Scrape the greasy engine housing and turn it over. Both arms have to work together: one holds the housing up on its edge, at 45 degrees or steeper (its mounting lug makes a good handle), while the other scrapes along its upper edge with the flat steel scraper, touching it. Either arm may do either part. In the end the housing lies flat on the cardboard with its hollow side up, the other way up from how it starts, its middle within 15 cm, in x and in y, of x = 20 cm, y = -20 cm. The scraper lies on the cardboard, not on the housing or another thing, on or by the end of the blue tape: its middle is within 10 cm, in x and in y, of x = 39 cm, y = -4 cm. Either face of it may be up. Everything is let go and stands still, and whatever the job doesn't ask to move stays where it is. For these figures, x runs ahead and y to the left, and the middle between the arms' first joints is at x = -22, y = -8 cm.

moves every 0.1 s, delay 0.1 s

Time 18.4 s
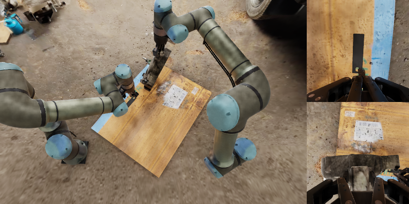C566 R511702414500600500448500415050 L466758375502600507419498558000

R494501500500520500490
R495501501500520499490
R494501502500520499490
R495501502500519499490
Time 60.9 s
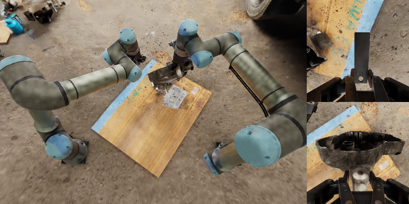C566 R536707387498600501594501534047 L477733424507597524404500528031

R504504486 L505506503497504502490
R504504487 L505507504497504502490
R505505486 L505507504497504501490
R505505486 L505507504497504501490
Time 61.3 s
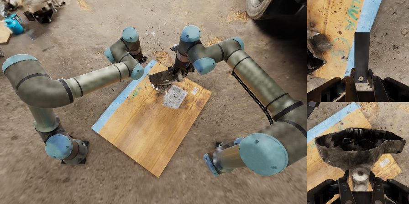C566 R538709381498600503594501534047 L479736425506598521405498533031

R504506486 L505507503497504502490
R504505487 L505506504497504502490
R504506487 L505506503497504502490
R504506487 L506507503497504501490
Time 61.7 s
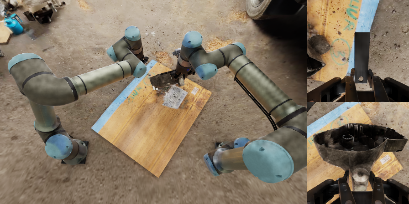C566 R539711376498600503594501534047 L480738426505598517407498537031

R503506487 L506508503497504502490
R503506487502500501490 L505507504497504501490
R504507487 L505507504497504502490
R504506488 L505507503497504501490
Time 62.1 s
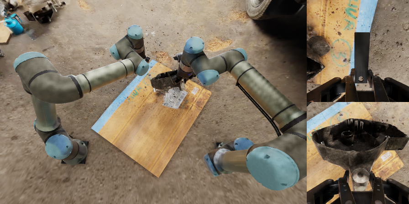C566 R541715371498600504594501534047 L483741427504599513409498542031

R504506489 L506507503497504502490
R503507489 L506507503497504501490
R504508488 L506507504497504501490
R504508488 L505508503497504501490
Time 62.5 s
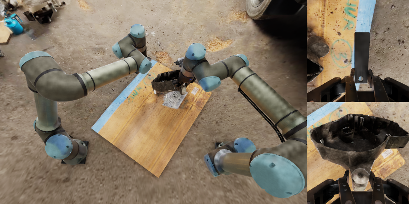C566 R543717367498600504594501534047 L484743428503599510411498546031

R504508488 L506508503497504501490
R503507490 L505507503497504501490
R503507490 L506507503497504501490
R503508490502500501490 L506507503497504501490
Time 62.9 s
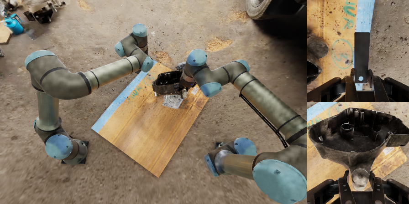C566 R544721362498600503594501534047 L487746430502600506414498551031

R504509490 L506509503497504501490
R504509490 L506508503496505501490
R504508490 L506508503496505501490
R503507491 L506507503497504501490
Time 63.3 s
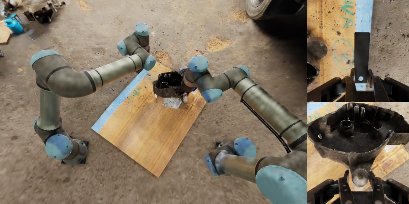C566 R546725357497600504594501534047 L489749431501600501417500556031

R503508492 L505508503
R503509492 L505508503
R503510491502500501490 L506509502
R503510491 L507509503
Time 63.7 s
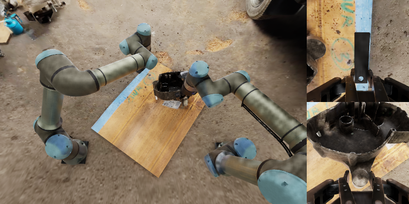C566 R547729354497600504594501534047 L490751431500600500418500557031

R503510491 L507509503
R503509492 L507508503
R503510493 L507508502
R503510493 L507508502
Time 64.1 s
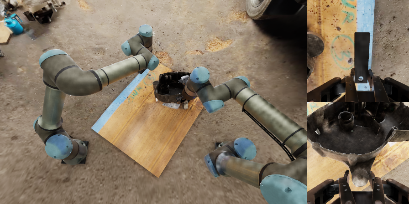C566 R548733351496600505594502534046 L493754432500600500418500557031

R503512493 L507509503
R503511494502501501490 L507509503
R503512493 L507509503
R502510494 L506508502
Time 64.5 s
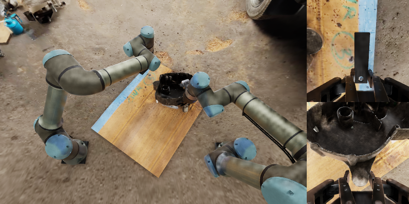C566 R549738347496600506594502534046 L495758433500600500418500557031

R502511494 L506509502
R502511495 L506509502
R502512495 L507510503
R502512495502500500490 L507510503
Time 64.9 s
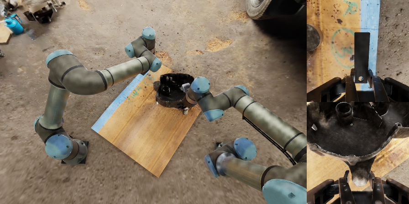C566 R550743345496600506594502534046 L497761434500600500418500557031

R502513495 L507510502
R502512496 L506509502
R502511497 L505508502
R502511498 L504508502
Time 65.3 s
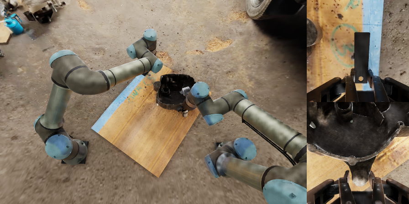C566 R551748343496600507594501534046 L499764435500600500418500557031

R501511498 L504507501
R501510498 L504507501
R501508499502500501490 L504506501
R501507499 L503506501
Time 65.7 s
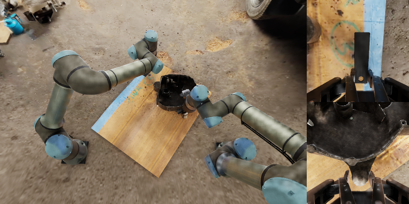C566 R551752341496600507594501534046 L500767435500600500418500557031

R501507500 L503505501
R500506500 L503504501
R500505500 L503504501
R500502501 L502503500
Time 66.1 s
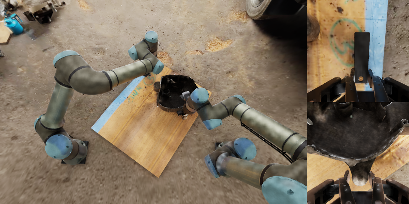C566 R552755340496600508594502534046 L501768435500600500418500557031

R500502501 L502503500
R500503501 L502502500
R500504501 L502503500
R500503501 L502502501
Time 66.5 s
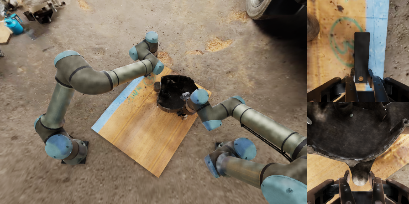C566 R552757340496600508594502534046 L501769435500600500418500557031

R500502501 L502502500
R500502501 L501502500
R500502501 L501502500
L501503500
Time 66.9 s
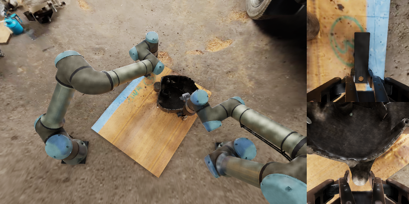C566 R552759339495600508594502534046 L501769436500600500418500557031

R500501502 L501503500
R500501502 L501502500
R500501501
R500501502 L501501500
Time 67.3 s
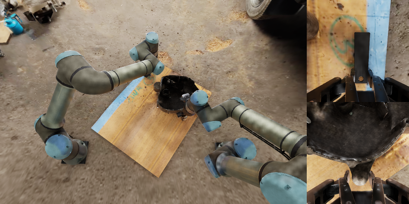C566 R552759339496600508594502534046 L502770436500600500418500557031

R500501501 L501502500
R500501501 L501502500
R499501501 L501502500
R500501501
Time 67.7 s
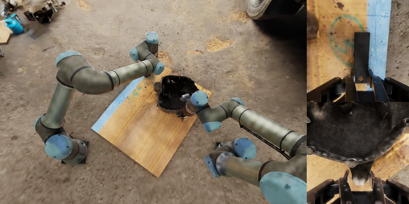C566 R552760339495600508594502534046 L502771436500600500418500557031

R500501501 L501501501
hold
R500499502
R500499502
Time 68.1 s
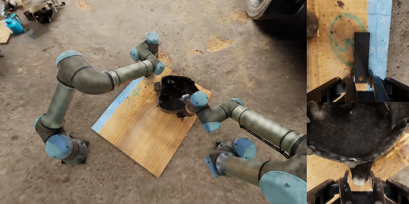C566 R552761339495600508594502534046 L502771436500600500418500557031

R500499502
R500499502
R499499502
R499499502
R499499502
R500498502
R500498503
R500498502
R499499502
R499498502
R499498502502500500529 L499500500500500500522
R500498502502500500529 L499500500500500500522
R500498502501500501529 L500500499500500500522
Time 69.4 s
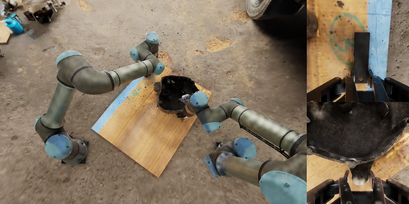C566 R552761339496600509594501534049 L502771436500600500418500557034

R501500500500501500521 L500500499500500500516
R500501500500500500509
hold
hold
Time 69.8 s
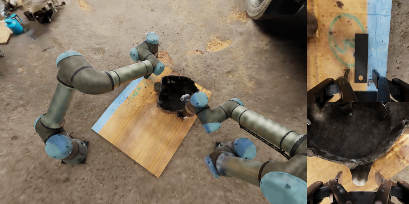C566 R552761339495599509594501534074 L502771436500600500418500557052

hold
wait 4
R500494499 L500494500
R500488499 L500488500
R500482499 L500483500
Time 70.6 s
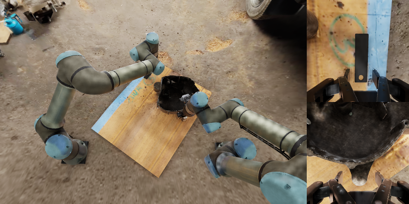C566 R552759339495599509594501534074 L502770436500600500418500557052

R500482500 L501482501
R500483500 L501482501
R500483500 L501482501
R500483499 L500483501
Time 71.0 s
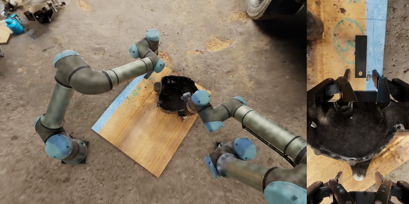C566 R552753339495599509594501534074 L502763436500600500418500557052

R500485499 L500486501
R500486500 L500486500
R500485500 L500484500
R501483500 L500482501
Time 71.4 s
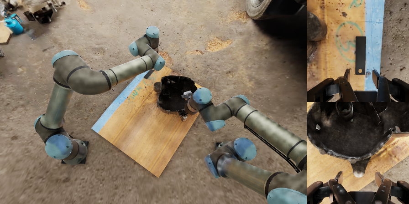C566 R552748338495599509594501534074 L502759436500600500418500557052

R501483499 L501482501
R501483500 L501483501
R500483500 L500483500
R500483500 L500483500
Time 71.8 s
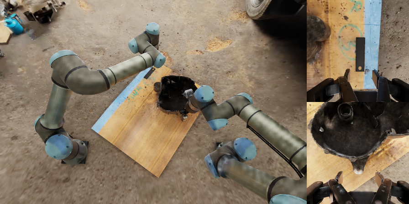C566 R553743338495599509594501534074 L502753436500600500418500557052

R500486499 L500485500
R500491499 L501491501
R500497500 L500497501
hold
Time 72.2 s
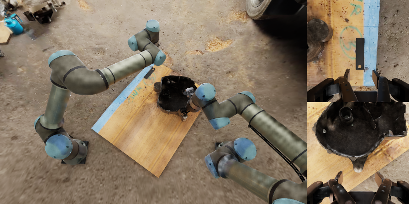C566 R553738338495599509594501534074 L502749436500600500418500557052

hold
hold
hold
hold
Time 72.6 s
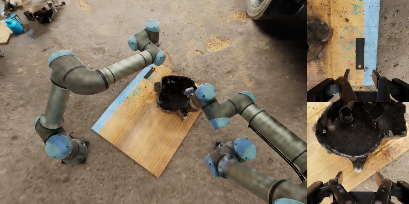C566 R553738338495599509594501534074 L502749436500600500418500557052

hold
hold
hold
hold
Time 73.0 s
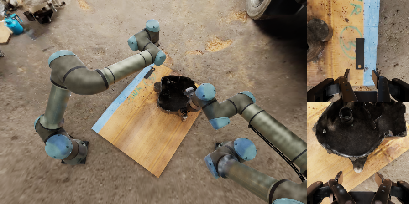C566 R553738338495599509594501534074 L502749436500600500418500557052

hold
hold
hold
hold
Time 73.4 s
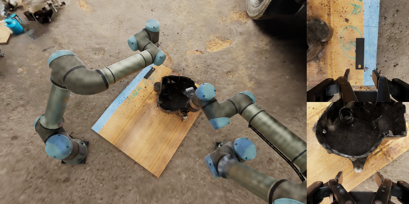C566 R553738338495599509594501534074 L502749436500600500418500557052

done
